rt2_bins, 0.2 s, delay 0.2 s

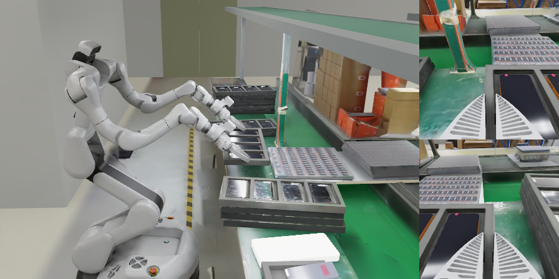R 591 -47 153, 78 3 -62, 4 -100 0, 16. L 572 421 151, 78 3 -62, 4 -100 0, 16. Base. Camera 551 -1774 878, -8 94 -34, 100 8 0

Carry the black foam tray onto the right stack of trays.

0 129 105 136 128 127 128 243 130 105 135 127 128 128 241 128 128 128
